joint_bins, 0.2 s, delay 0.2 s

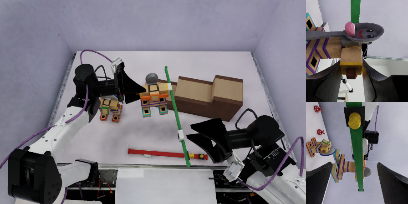R joints 33 25 27 0 -67 -87, 91 -80 296, -15 99 0, 2 0 100, 79. L joints -13 70 46 21 69 -87, 241 82 309, 17 -99 -2, 0 -2 100, 31. Camera -110 32 836, 51 2 -86, 1 -100 -2

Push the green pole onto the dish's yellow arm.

143 132 129 129 143 125 248 128 128 128 128 128 128 0
